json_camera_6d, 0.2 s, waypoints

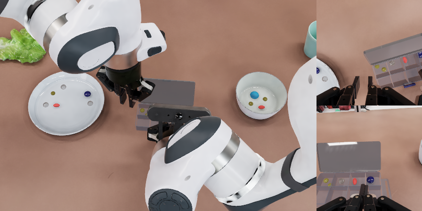R 46 41 937, 9 -36 93, 100 7 -7, 1. L -71 -14 936, 1 52 86, 92 33 -21, 19. Camera 854, -2 -52 -86
{"right": {"position": [0.046, 0.041, 0.937], "rotation": [0.043, -0.932, -0.360, 0.995, 0.072, -0.068], "gripper": 0.001}, "left": {"position": [-0.071, -0.014, 0.936], "rotation": [0.386, -0.791, 0.474, 0.922, 0.326, -0.208], "gripper": 0.019}}

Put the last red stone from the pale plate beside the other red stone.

{"right": {"position": [0.046, 0.041, 0.937], "rotation": [0.042, -0.932, -0.360, 0.995, 0.071, -0.066], "gripper": 0.000}, "left": {"position": [-0.135, -0.016, 0.940], "rotation": [0.685, -0.632, 0.362, 0.728, 0.581, -0.364], "gripper": 0.019}}
